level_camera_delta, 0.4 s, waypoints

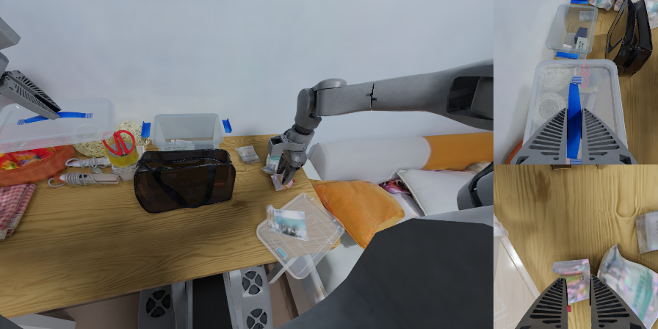R 221 591 493, 0 100 0, -22 0 98, 41. L -478 365 468, 34 92 20, 40 5 -91, 23. Base. Head -15 49. Camera 633, 10 73 68, 99 -14 0

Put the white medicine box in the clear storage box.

R499492499500500500498 L500500500500500500496 B500500500
